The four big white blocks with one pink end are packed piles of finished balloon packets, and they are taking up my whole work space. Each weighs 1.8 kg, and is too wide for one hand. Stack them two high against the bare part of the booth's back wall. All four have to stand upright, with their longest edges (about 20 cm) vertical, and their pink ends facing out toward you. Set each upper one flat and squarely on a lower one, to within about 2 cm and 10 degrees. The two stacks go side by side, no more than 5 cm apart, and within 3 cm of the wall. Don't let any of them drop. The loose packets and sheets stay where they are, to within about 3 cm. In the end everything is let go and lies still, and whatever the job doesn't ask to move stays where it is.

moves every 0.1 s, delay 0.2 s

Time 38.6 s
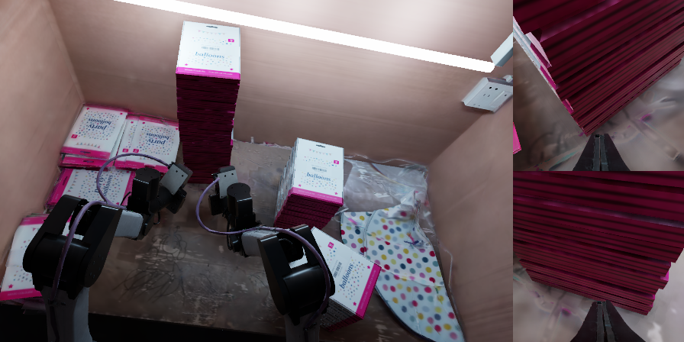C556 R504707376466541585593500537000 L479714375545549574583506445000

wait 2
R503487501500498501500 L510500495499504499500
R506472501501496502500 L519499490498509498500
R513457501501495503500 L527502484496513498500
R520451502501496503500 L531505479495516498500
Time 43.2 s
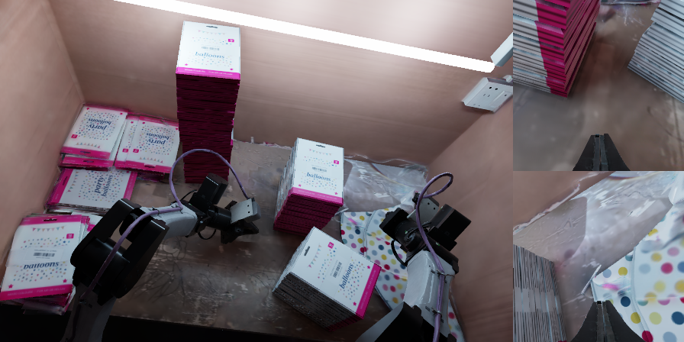C556 R618678343509567574585533459000 L533712339588548497508479403000

R501498501
R501498501
R501498501
R501498501
R501498501
R501498501
R501498501
R501498501
R501498501
R501498501
R501498501
R505517480493502506500 L504499494498502500500
R508537460485505514500 L508499488497505500500
R506549442481508522500 L513497482495508499500
R498554433479510528500 L518495479495510498500
R483548435481509530500 L520492480496510497500
R472544438483508532500 L519490482496509497500
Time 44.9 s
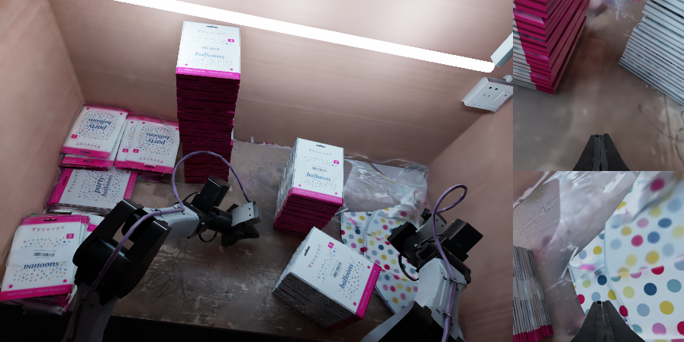C556 R625688329506577563575538446000 L535714334587548490503474403000

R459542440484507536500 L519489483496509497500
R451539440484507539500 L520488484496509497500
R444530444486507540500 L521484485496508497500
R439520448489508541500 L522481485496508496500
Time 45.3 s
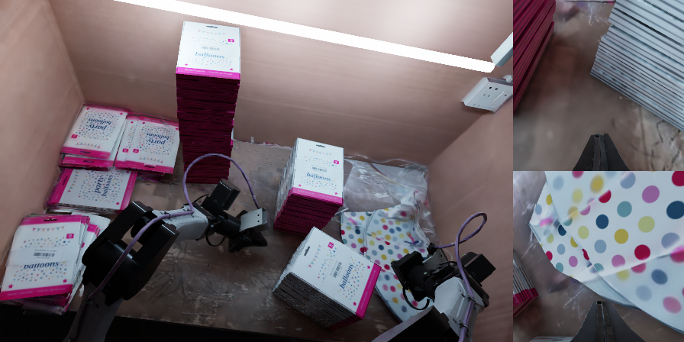C556 R622699311490585551555548431000 L541713329587546481495470405000

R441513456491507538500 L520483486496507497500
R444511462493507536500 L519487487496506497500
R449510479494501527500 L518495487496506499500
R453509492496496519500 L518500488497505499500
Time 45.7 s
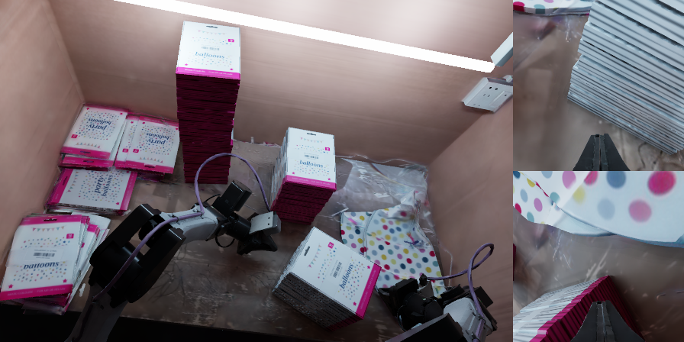C556 R612704297470583546531554422000 L547709325586543473487469406000

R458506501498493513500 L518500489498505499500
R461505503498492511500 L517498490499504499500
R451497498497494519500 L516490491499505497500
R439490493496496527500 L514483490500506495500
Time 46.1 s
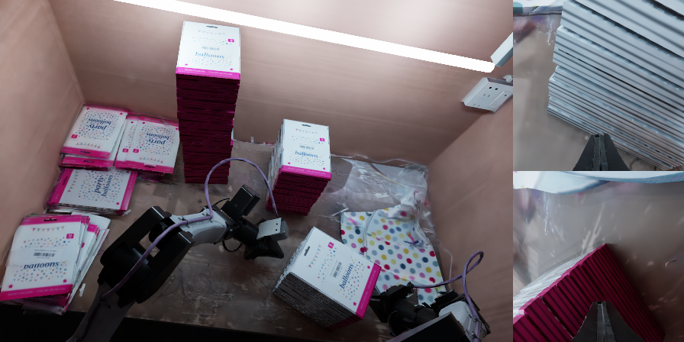C556 R604707296460581543528555421000 L551712321584543468482466408000

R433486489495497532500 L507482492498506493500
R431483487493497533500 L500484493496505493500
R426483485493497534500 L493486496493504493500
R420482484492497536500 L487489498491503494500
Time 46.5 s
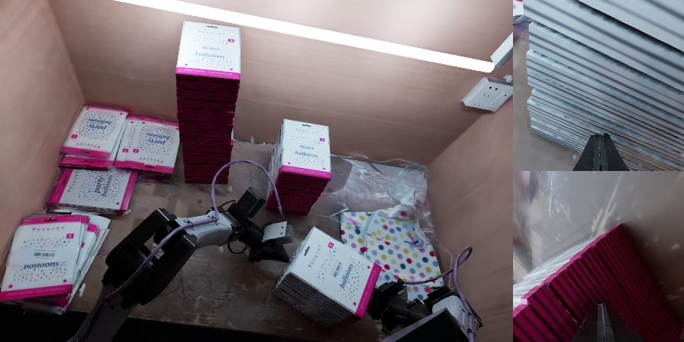C556 R599707297454578542526557422000 L553709318584539463477465409000

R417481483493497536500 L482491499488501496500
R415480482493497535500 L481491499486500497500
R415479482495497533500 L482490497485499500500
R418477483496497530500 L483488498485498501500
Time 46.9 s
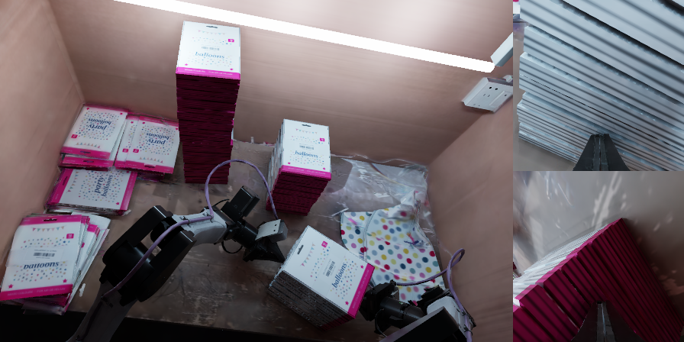C556 R592708296448574542522559423000 L548710318585533460476457413000

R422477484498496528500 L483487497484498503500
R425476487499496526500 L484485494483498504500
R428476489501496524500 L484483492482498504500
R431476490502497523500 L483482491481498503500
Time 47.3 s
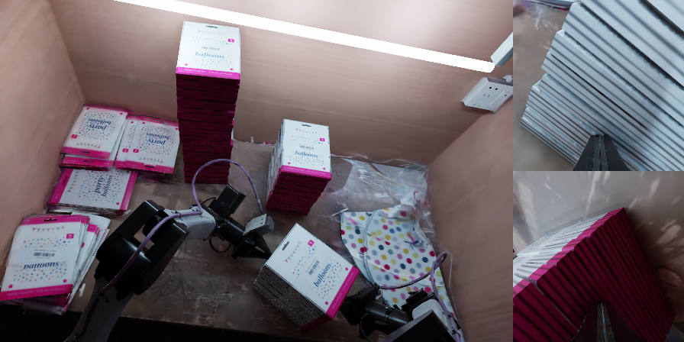C556 R581708293442571540521560423000 L541711321587531461484444419000

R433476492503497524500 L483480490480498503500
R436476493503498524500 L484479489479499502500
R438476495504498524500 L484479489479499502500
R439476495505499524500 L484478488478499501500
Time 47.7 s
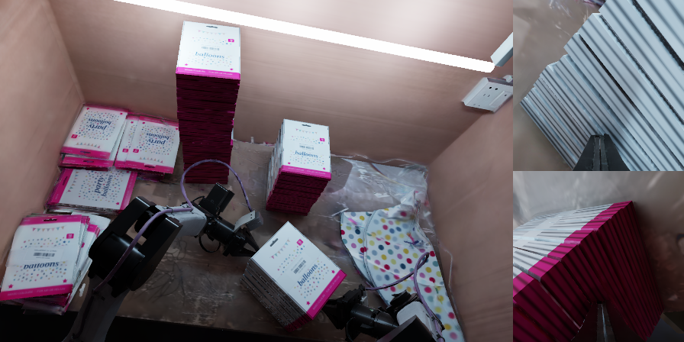C556 R572708291439570538525562425000 L534712321587530462493430429000

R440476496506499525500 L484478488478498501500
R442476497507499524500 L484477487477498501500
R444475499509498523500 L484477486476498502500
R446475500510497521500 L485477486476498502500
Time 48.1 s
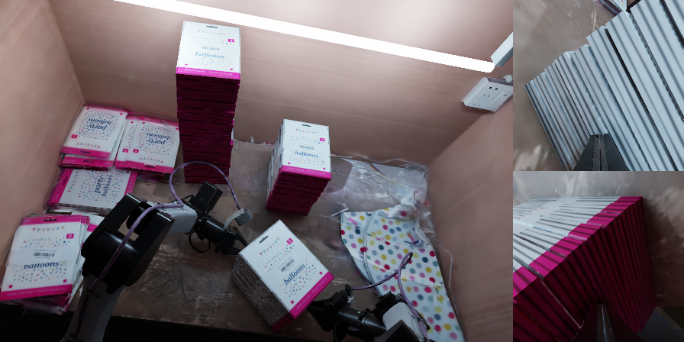C556 R563708290435566537527565429000 L528712322589528464501419441000

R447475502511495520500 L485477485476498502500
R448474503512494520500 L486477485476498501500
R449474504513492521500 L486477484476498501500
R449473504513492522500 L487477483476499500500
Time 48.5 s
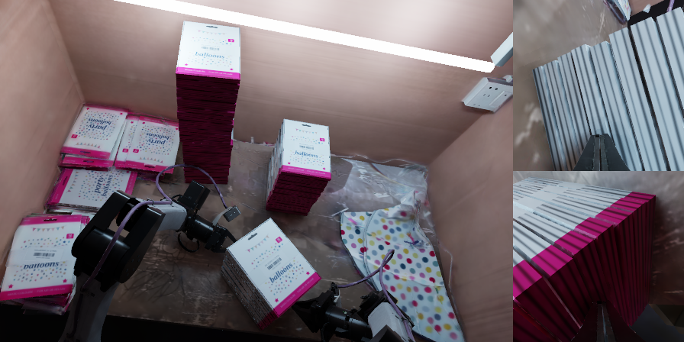C556 R555708290431565534534569436000 L521712323591526467511410457000

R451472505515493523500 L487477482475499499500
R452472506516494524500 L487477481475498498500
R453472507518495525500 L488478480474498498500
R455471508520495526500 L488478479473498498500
